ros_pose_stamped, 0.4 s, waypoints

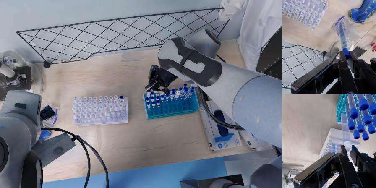R 473 -47 159, -11 56 -82, -97 -23 -2, 15. L 342 320 372, 37 21 -90, -48 88 0, 12. Camera 171 30 979, 33 -4 -94, -14 -99 0
right_pose: {position: {x: 0.4734, y: -0.0467, z: 0.1594}, orientation: {x: -0.749, y: 0.589, z: 0.229, w: 0.196}}
right_gripper: {position: 0.0150}
left_pose: {position: {x: 0.3420, y: 0.3197, z: 0.3722}, orientation: {x: -0.241, y: 0.945, z: 0.055, w: 0.212}}
left_gripper: {position: 0.0118}

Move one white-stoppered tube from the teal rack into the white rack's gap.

right_pose: {position: {x: 0.4778, y: -0.0382, z: 0.2445}, orientation: {x: -0.752, y: 0.587, z: 0.235, w: 0.187}}
right_gripper: {position: 0.0000}
left_pose: {position: {x: 0.3419, y: 0.3197, z: 0.3721}, orientation: {x: -0.241, y: 0.945, z: 0.055, w: 0.212}}
left_gripper: {position: 0.0000}
